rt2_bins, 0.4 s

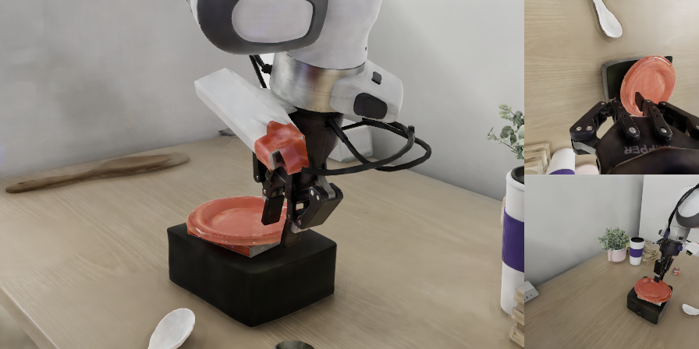R 608 64 101, 2 30 -95, 8 95 30, 37. Camera 103 -537 426, 59 74 -32, 78 -62 0

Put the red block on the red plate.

0 128 128 128 128 128 128 148
